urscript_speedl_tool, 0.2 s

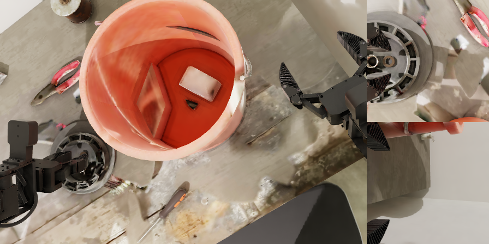R 51 707 219, -44 27 86, 89 -1 46, 105. L -489 802 11, 4 96 28, 99 0 -12, 35. Camera 855, -26 96 11, 97 26 0

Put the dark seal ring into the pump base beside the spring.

speedl(in_tool([0.000, 0.000, 0.000, 0.00, 0.00, 0.00]), a=5) # right
rq_move(0) # right
speedl(in_tool([0.069, 0.003, -0.231, 0.00, 0.00, 0.00]), a=5) # left
rq_move(158) # left
